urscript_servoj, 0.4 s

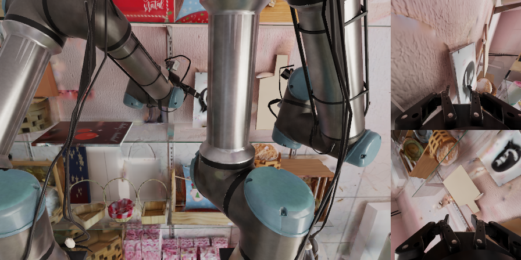R joints 31 -92 149 -223 -56 22, 468 -460 250, 89 -40 -21, 45 74 50, 62. L joints 64 -53 93 -187 -116 196, 735 -110 151, 48 -73 -50, -83 -56 2, 48. Camera -342 -67 418, 93 -5 -38, -4 -100 2
servoj([0.5423, -1.6023, 2.6004, -3.8862, -0.9761, 0.3910]) # right
rq_move(75) # right
servoj([1.1206, -0.9259, 1.6280, -3.2574, -2.0316, 3.4141]) # left
rq_move(117) # left

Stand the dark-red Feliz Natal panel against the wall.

rq_move(76) # right
servoj([1.1258, -0.9407, 1.6503, -3.2698, -2.0160, 3.4027]) # left
